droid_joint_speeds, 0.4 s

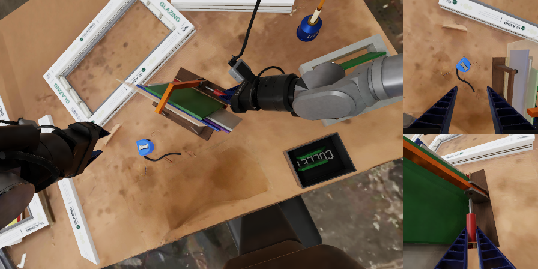R joints 98 -154 -69 -104 63 13 84, 448 -83 65, 53 66 -54, 55 -75 -37, 15. L joints -100 81 -75 -108 95 83 -1, 418 238 251, 27 6 -96, 58 -80 12, 51. Camera 258 -78 692, 16 17 -97, -39 -89 -22

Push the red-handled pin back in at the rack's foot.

[0.07, -0.06, -0.15, 0.12, 0.13, -0.13, 0.12, 1.00, 0.00, 0.00, 0.00, 0.00, 0.00, 0.00, 0.00, 0.50]
